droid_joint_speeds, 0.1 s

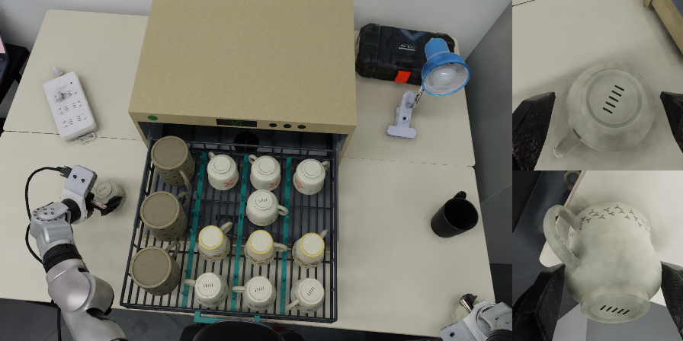R joints -79 -97 121 37 -27 -41 11, 181 -468 38, 14 -23 -96, 84 55 0, 66. L joints -63 54 -46 83 -43 7 -57, 393 354 48, 67 -28 -69, -37 -93 2, 78. Camera 78 -20 958, 40 3 -92, 7 -100 0

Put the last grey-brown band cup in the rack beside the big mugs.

[0.00, 0.00, 0.00, 0.00, 0.00, 0.00, 0.00, 0.42, -0.01, -0.02, 0.00, 0.02, 0.02, -0.03, -0.02, 0.43]
